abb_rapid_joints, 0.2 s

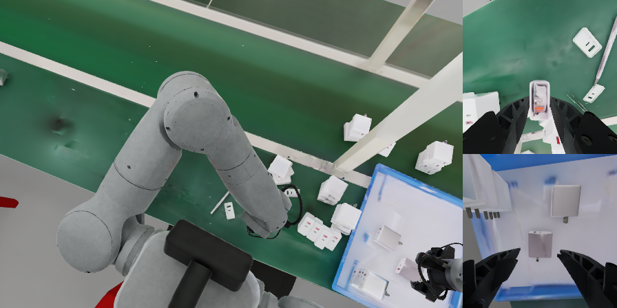R joints -106 29 60 -94 31 -9 46, 273 -529 85, -1 3 -100, 100 -10 -1, 70. L joints 148 102 -139 -117 -12 14 -39, 247 -73 62, 22 -5 -97, 24 97 0, 28. Camera 79 -28 1014, 26 14 -95, 46 -89 0
T_ROB_R: MoveAbsJ [-105.8,28.7,60.0,-94.2,31.3,-9.3,46.0], vmax, fine, tool0;
T_ROB_R: g_MoveTo 69.8;
T_ROB_L: MoveAbsJ [147.8,102.1,-139.1,-117.5,-11.6,13.8,-38.7], vmax, fine, tool0;
T_ROB_L: g_MoveTo 28.3;

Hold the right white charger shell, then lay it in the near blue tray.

T_ROB_R: MoveAbsJ [-97.3,35.8,55.2,-97.6,36.3,-12.3,49.4], vmax, fine, tool0;
T_ROB_R: g_MoveTo 71.1;
T_ROB_L: MoveAbsJ [146.1,97.5,-140.8,-117.8,-10.9,7.0,-41.0], vmax, fine, tool0;
T_ROB_L: g_MoveTo 0.0;
